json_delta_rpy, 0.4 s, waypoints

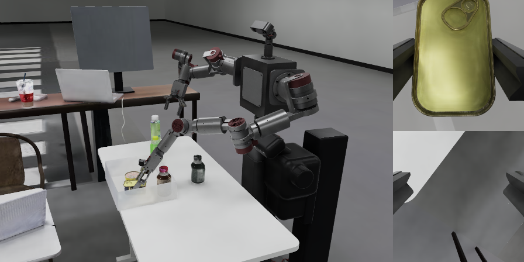R 320 -476 156, 32 -3 -95, 62 -75 23, 82. L 685 175 43, 55 -18 -82, -31 -95 0, 59. Camera 939 1676 853, -32 -88 -34, -94 34 0

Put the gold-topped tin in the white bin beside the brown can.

{"left": {"position": {"x": -0.4, "y": -0.1, "z": -6.4}, "rotation": {"roll": 0.2, "pitch": 0.0, "yaw": -0.2}, "grip": 0.92}}
